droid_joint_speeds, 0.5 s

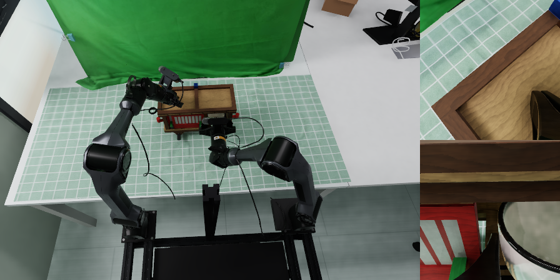R joints 59 119 -60 76 -57 -39, 383 -10 112, 94 1 -33, 1 -100 2, 72. L joints -11 99 -83 -23 47 40, 431 148 201, 45 -37 -81, -64 -77 0, 0. Camera -170 45 951, 48 -3 -88, -5 -100 1

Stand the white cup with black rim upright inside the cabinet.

[0.00, 0.01, 0.00, -0.01, -0.01, 0.00, 0.13, 0.00, 0.00, 0.00, 0.00, 0.01, 0.00, 1.00]
